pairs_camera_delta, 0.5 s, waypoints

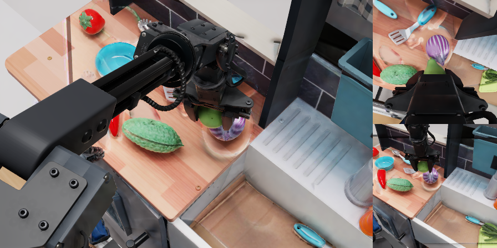R 34 -12 608, 9 41 91, 93 29 -22, 36. Camera 608, 0 -52 -85

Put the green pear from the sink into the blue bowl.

position x=-128 y=-110 z=+79 rotation rx=+0.5 ry=-9.6 rz=-11.9 grip=-36
